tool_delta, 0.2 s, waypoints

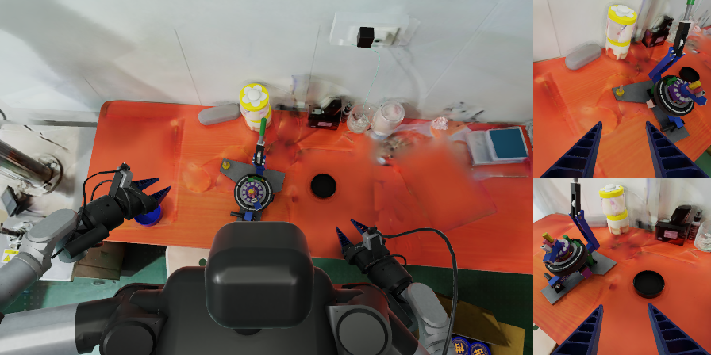R 230 1040 191, -45 39 80, 88 9 46, 50. L -301 990 302, 60 49 63, 79 -23 -57, 50. Camera 1244, 0 95 31, 100 0 0

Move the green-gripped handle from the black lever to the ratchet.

R504506492498500518501 L500500500500500500501
